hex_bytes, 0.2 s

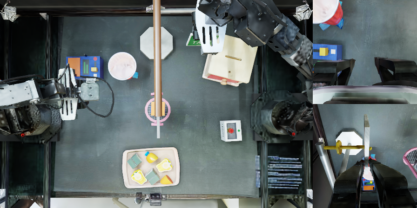R 107 553 205, -3 100 1, 3 1 -100, 5. L -239 709 54, 26 97 2, 7 0 -100, 32. Camera 861, 0 100 4, 100 0 0

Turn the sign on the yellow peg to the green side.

8077C7815800800800FFF8008008008008008007BD
